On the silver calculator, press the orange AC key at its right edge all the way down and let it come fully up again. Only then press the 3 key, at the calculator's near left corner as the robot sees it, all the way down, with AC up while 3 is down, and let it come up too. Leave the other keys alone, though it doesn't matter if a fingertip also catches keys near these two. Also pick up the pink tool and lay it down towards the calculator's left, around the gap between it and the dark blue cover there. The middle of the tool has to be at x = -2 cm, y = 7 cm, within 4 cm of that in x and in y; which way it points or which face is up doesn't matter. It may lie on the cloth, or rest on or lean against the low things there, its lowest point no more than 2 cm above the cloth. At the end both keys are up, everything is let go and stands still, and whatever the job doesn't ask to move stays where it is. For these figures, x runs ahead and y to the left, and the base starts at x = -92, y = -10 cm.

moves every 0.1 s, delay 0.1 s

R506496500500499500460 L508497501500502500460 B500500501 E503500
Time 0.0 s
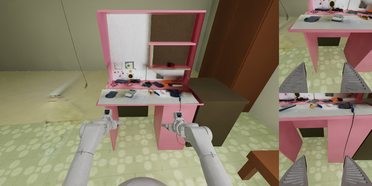C530 R558666406495565576600503503119e553606259 L451662408500563578600500501119e440606260 E500530

R511491500501499500460 L516493501500504500460
R527481501501498500460 L535482503500508500460
R536474500501496500460 L550474504500512500460
R545469501502496499462 L556470505500514500460
R544469502502495499486 L554471506500513501460
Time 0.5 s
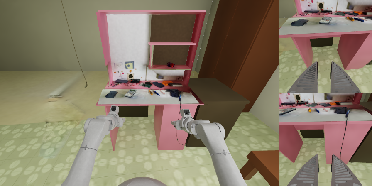C530 R570658406492564577600503507035e562606260 L468655409510564577599499487034e440604264 E500530

R545471502502495499500 L555473507500513501473
R547472502502496498500 L556475507500513500494
R548475502502496498500 L557478507500513500500
R548477502501495499500 L559480507500513500500
R550478504502495499500 L560481508500513500500
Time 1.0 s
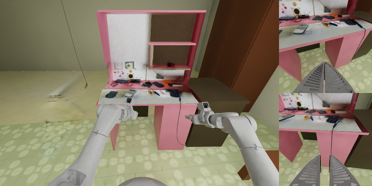C530 R592645407487562578599502516027e581604262 L497643411527564572593500464000e441599277 E500530

R551478504503496499500 L561482508500514500500
R546482503502496499500 L555484508500512500500
R541485503502496499500 L548484509500510499500
R529488503 L536488506500508499500
R519491502 L523491504501505500500
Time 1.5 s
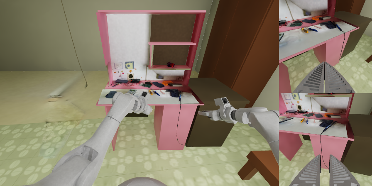C530 R614638408482560578597500523027e596597265 L523637414541565564584500446000e446591291 E500530

R507494502 L511495502
R503495502 L506498500
R499497502 L503499500
R499497502 L503499500
R499497501 L502499500
R499497501 L502499499
R499498501 L502500499
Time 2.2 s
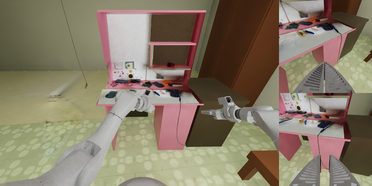C530 R618636408482559578597500523027e599596267 L527636415543564564583501444000e447588294 E500530

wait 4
B504502502
B509504504
B513506505
B517507505
B519508505
B520508505
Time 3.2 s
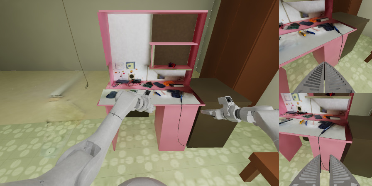C530 R617636409481559578597500523027e598596267 L527635416543564564583501444000e447588294 E500530

B520509505
B520509505
B520509505
B520509505
B520509505
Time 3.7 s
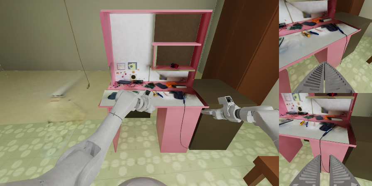C530 R614633416481559578597500523027e596593274 L524633422543564564583501444000e444586300 E500530

B520509505
B520509505
B520508506
B520508506
B520508506
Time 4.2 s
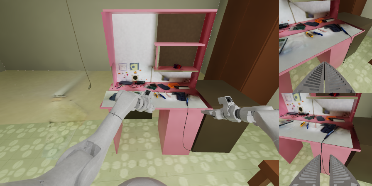C530 R613635415482559579597500523027e594595273 L523635422543564563582501443000e442587301 E500530

B520509505
B521509505
B521509505
B521509505
B520509505
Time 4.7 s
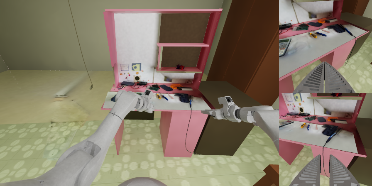C531 R616633413481559578597500523027e598593271 L527633419543564564583501444000e446585298 E500530

B520509505
B520509505
B520509505
B520509505
B520508506
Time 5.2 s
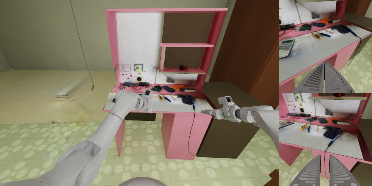C530 R619633413482559579597500522027e599593271 L529632420543564563582501443000e448585299 E500530

B520508506
B520508505
B520509505
B520509505
B521509505
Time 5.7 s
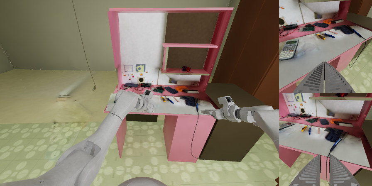C530 R618634412482559579597500523027e598594270 L528633420543564563582501443000e447586298 E500530

B521509505
B521509505
B520509505
B520509505
B520508505
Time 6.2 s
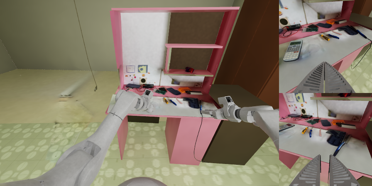C530 R618630415481559578597500523027e599590273 L528629421543564564583501444000e448582300 E500530

B520508505
B520508506
B520509506
B520509505
B520509505
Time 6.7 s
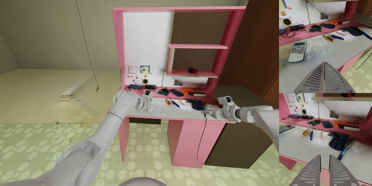C531 R615634417481559578597500523027e596594275 L525634424543564564583501444000e445587302 E500530

B520509505
B520508505
B520508505
B521508505
B521509505
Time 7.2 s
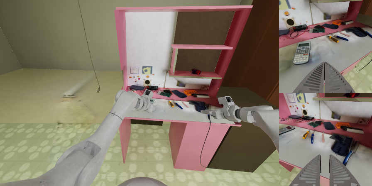C530 R617632412481559578597500523027e599592269 L528632418543564564583501444000e448585296 E500530

B521509506
B520509505
B520509505
B520509505
B520509505
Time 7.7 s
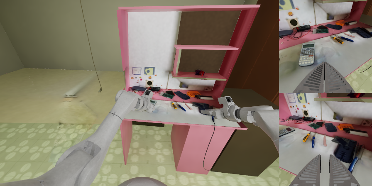C530 R620633414481559578597500523027e601593272 L530633421543564564583501443000e450586299 E500530

B520508505
B520508506
B520508506
B520508505
B521509505
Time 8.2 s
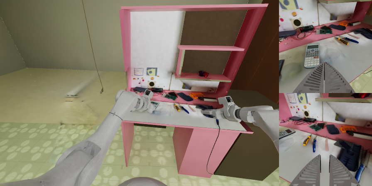C530 R618632412482559579597500522027e599592270 L529631420543564563582501443000e447584299 E500530

B521509505
B521509505
B521509505
B520509505
B520508506
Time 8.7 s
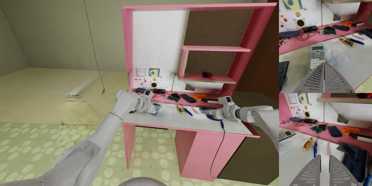C530 R618632417482559579597500523027e599592275 L529632424543564563582501443000e447585303 E500530

B520508505
B516506504
B511505502
B507503501
hold
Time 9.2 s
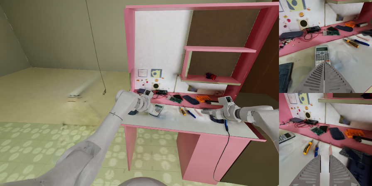C530 R618632414482559579597500523027e599592271 L528632421543564563582501443000e448585300 E500530

hold
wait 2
L504503503
L507507505
L517514513
L524520519500500500500
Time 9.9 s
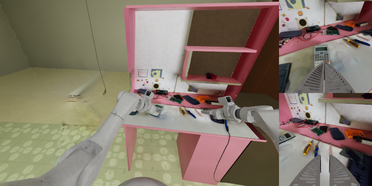C530 R620632414483559579598500521027e598592272 L533634424545564562581500442000e449583304 E500530

L523517518
L518512515
L512507511
L508503508
L503500505
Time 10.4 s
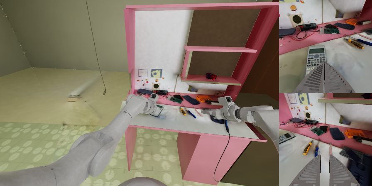C530 R620632414483559579598500521027e598592272 L542643430545565562581499441000e456578309 E500530

L500498503
L499498502
L499498502
L499499502
L499499502
L499499502
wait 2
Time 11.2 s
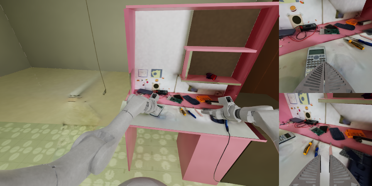C530 R620632414483559579598500521027e598592272 L542642431545564562581500442000e457577310 E500530

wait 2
L500502500
L499505500
L499506500
L499506499
L499505499
L499505499
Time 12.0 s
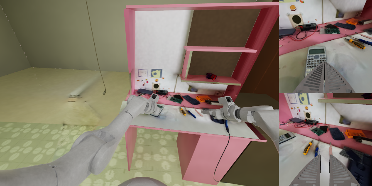C530 R620632414483559579598500521027e598592272 L542644431545564562581500442000e457577310 E500530

L499505499
L499505499e495498503
L499504499e494497503
L495503501
L496503500
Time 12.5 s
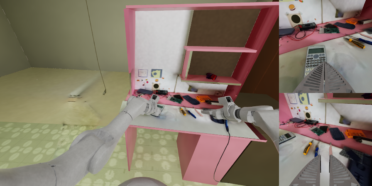C530 R620632414483559579598500521027e598592272 L543645431545564562581500441000e456576310 E500530

L498503499
L498503499
L498503499
L498503499
L498502499
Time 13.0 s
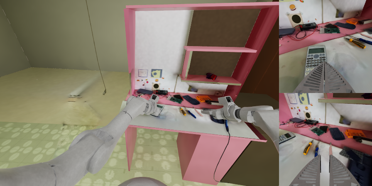C530 R620632414483559579598500521027e598592272 L542645431545564562581500441000e456576311 E500530

L498502499
L499502499
L499502499
L499502499
L499502499
L499502499
L499502499
L499502499
L500499499
L500497500
L495492500
L490488500
L474491498
L459497496
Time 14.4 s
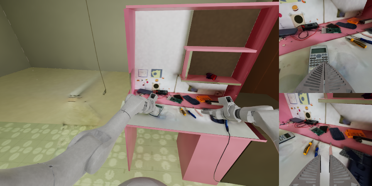C530 R620632414483559579598500521027e598592272 L538642431544565562581501442000e453577310 E500530

L463502497
L477501498
L493499499
L500498500
L503497500
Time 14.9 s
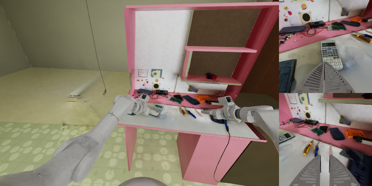C530 R620632414483559579598500521027e598592272 L525643430543565562581501442000e444580307 E500530

L504497500
L504497500
L503497500
L502497500
L501498501
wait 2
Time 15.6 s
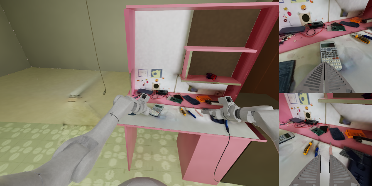C530 R620632414483559579598500521027e598592272 L526643430544564562581500442000e444581306 E500530

hold
L500502500
L501504500
L501505500499499499500
L501506499
L500505500
L499505500
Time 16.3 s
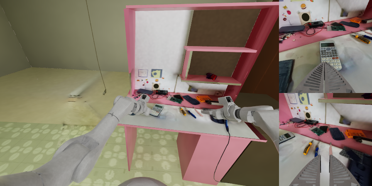C530 R620632414483559579598500521027e598592272 L526644430545564562581499442000e444581306 E500530

L499504500
L500504500
L499504499
L499503499
L499503499
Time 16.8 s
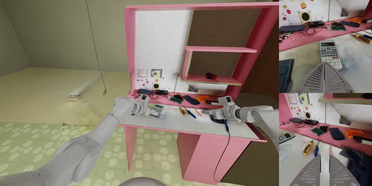C530 R620632414483559579598500521027e598592273 L526645430545564562582499442000e445581306 E500530

L499503499
L499503499
L499503499
L499502499
L499502499
L499502499
L499502499
L499502499
L499502499
L499502499
L499502499
L499502499
R501501502 L500499500
R501502504 L500496500
R502504509 L499489500500498501500
R503506513 L499482501501497500500
R504506514 L485474497502492499500
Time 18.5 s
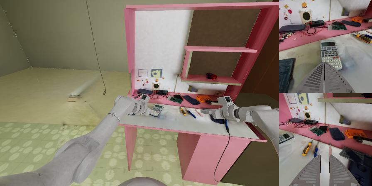C530 R620633417483559579598501521027e598591275 L526643430543565563583500444000e445582305 E500530

R504505515500499499500 L467472491502488499500
R504506515 L456483483502487499500
R505505515 L450493481502487499500
R505506514 L447499480502486500500
R504507513 L446499480502486500500
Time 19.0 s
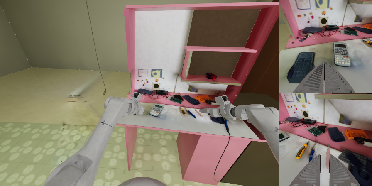C530 R622637423482559579598500522027e597588282 L506634424529562573593500463000e443592292 E500530

R503509513 L447498479501487499500
R502511512 L447498480502486499500
R501509510 L453497483502488499500
R500507507 L459498485501489499500
R500505505 L470497490501492500500
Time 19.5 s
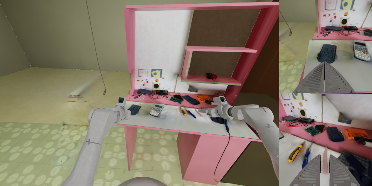C530 R624641429483559579598500521027e596586288 L479633415512560579599500486000e442600275 E500530

R500505503 L483498494501496500500
R499503501 L491497498
R498502500 L495497501
R498501500 L497497502
L497497502
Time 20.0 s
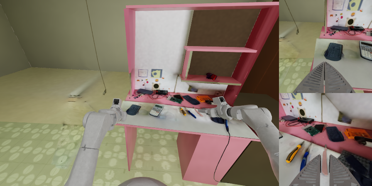C530 R624642430483559579598500522027e595585289 L473633412507560580600500491000e442602271 E500530

L497497502
L497497502
L498497502
L499497502
L499498501
L499498501
hold
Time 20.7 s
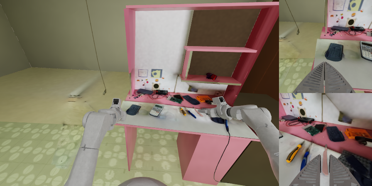C530 R624642430483559579598500522027e595585289 L472633413507559580600500491000e442602271 E500530

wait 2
R500505500
R500510499
R501511499500499501500
R501510499
R502506500
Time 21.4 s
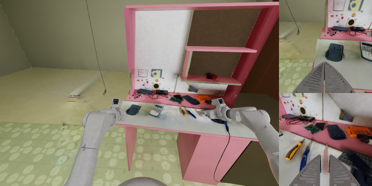C530 R623646430481559578597501523027e595585290 L472633413507559580600500491000e442601271 E500530

R501505500
R500504500
R501503500
R501502500
R501502500
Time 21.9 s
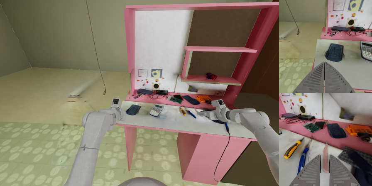C530 R623648429481559578597501523027e594585291 L472633413507559580600500491000e442601271 E500530

R501502500
R501502500
R501502500
R501502500
R501502500
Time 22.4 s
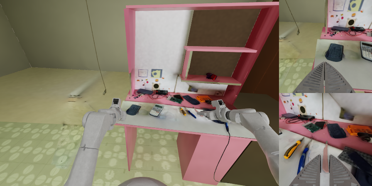C530 R623648430481559579597501523027e594585291 L472633413507559580600500491000e442601271 E500530

R501502499
R501502499
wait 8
R500501499500500499495
R500501499500500499495
R500502499500500500494
R501501500500501500494
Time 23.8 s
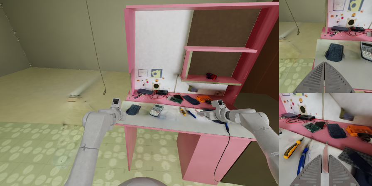C530 R623648430481559579597500523022e594585291 L472633413507559580600500491000e442601271 E500530

R501501500500501500494
R501501499499500500494
R501501499499500500494
R501501499500500500495
R501501499500500500495
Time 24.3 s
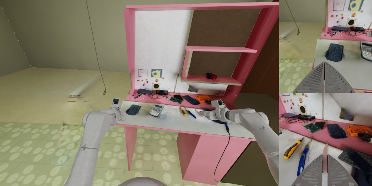C530 R623648430481559579597500523012e594585291 L472633413507559580600500491000e442601271 E500530

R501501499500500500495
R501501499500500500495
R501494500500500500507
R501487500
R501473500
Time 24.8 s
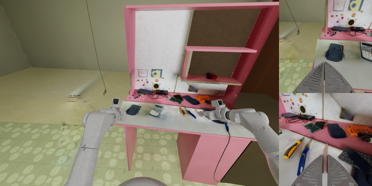C530 R623647430482559578597500523012e594585290 L472633413507559580600500491000e442601271 E500530

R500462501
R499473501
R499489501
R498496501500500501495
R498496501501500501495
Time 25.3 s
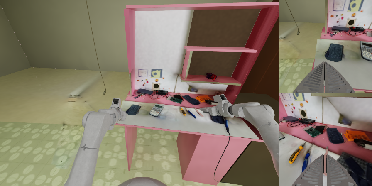C530 R624639429482560578597499523004e596584289 L472633413507559580600500491000e442601271 E500530

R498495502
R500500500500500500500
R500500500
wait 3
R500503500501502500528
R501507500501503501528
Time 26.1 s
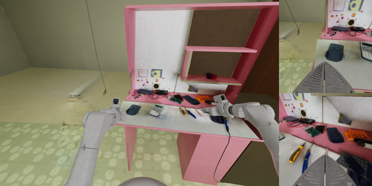C530 R624638429483560578598499522005e596585288 L472633413507559580600500491000e442601271 E500530

R500510498501503501517
R501508499
R499504500
hold
hold
